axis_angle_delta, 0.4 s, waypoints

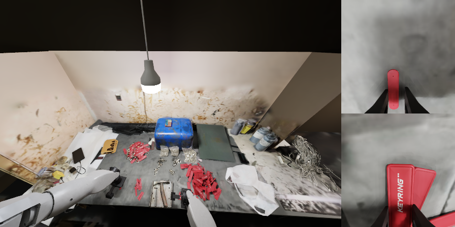R 362 -48 19, 21 -2 -98, 97 -12 21, 24. L 450 461 12, 1 1 -100, 19 98 2, 18. Base. Camera 153 61 940, 81 0 -58, 0 -100 0

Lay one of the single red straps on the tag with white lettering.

right position: 0.0 0.0 0.0; gripper: 2.0
left position: -0.3 -0.5 -0.2; rotation: -0.74 0.66 0.14 0.9; gripper: 0.6
